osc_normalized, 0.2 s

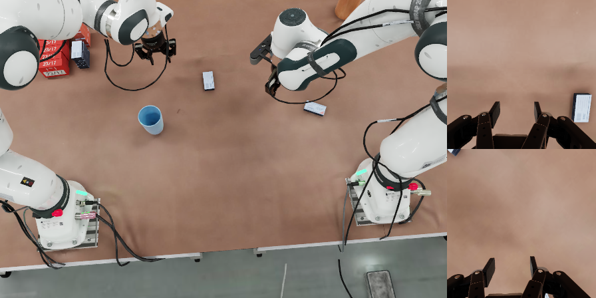R 336 -224 83, -3 -1 -100, 71 -71 -1, 58. L 470 186 102, -2 -3 -100, 4 -100 3, 59. Camera -277 4 1184, 34 -2 -94, -8 -100 -1

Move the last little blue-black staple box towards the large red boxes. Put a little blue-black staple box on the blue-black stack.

[-0.046, -0.118, -0.045, -0.002, -0.006, 0.087, -0.30, -0.040, -0.150, -0.049, 0.001, -0.006, 0.000, -0.30]
